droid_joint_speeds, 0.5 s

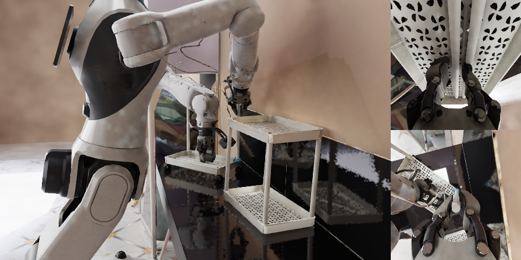R joints -153 82 145 -84 22 -4 29, 461 105 255, 20 54 -82, 94 -35 0, 11. L joints 23 -51 2 -97 26 5 -70, 338 161 47, 0 0 -100, -84 -54 1, 22. Camera -169 -1154 448, 33 93 -19, 94 -33 0

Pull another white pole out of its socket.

[0.01, 0.02, 0.02, 0.04, 0.02, -0.02, 0.04, 1.00, -0.03, 0.00, 0.05, 0.00, -0.02, 0.02, 0.03, 0.81]
